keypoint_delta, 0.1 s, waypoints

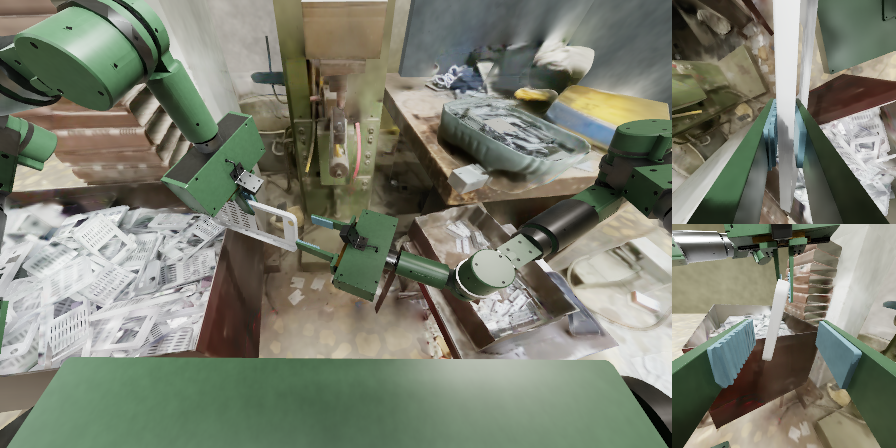R -50 351 271, -93 0 38, 38 -9 92, 57. L -172 324 318, 5 99 16, -37 16 -91, 11. Base. Head 0 50. Camera 1259, 0 77 64, 100 0 0

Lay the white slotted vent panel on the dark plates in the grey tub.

R470503504502486504498509495 L500500500504497511496501490 B500500500 E500499
